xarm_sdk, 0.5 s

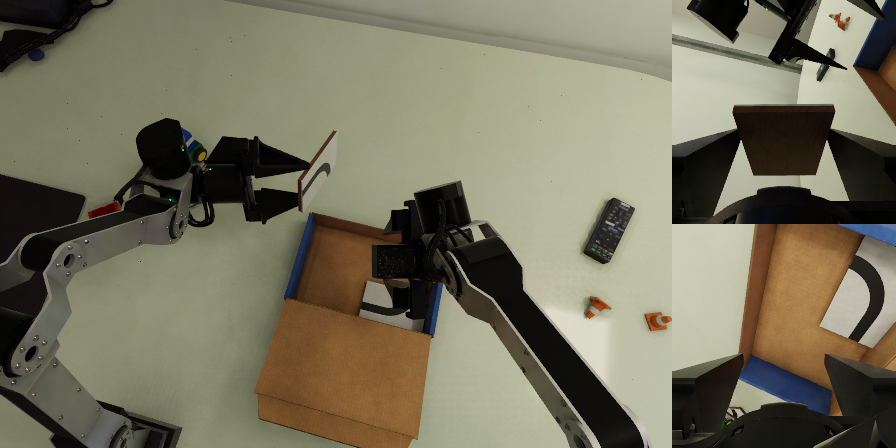R 359 -30 113, 20 41 -89, -92 -24 -32, 71. L 414 120 199, 29 -95 -8, -24 0 -97, 72. Camera 155 0 771, 34 9 -94, 24 -97 -1
right.set_servo_cartesian([359.0, -30.4, 112.5, -160.3, 19.3, -68.9])
right.set_gripper_position(684)
left.set_servo_cartesian([413.5, 120.1, 198.5, -94.5, -13.3, -162.0])
left.set_gripper_position(694)

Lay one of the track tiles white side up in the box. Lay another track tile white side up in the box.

right.set_servo_cartesian([381.5, -10.7, 137.8, -140.0, 24.3, -52.4])
right.set_gripper_position(792)
left.set_servo_cartesian([413.6, 120.1, 198.6, -94.5, -13.3, -162.0])
left.set_gripper_position(536)
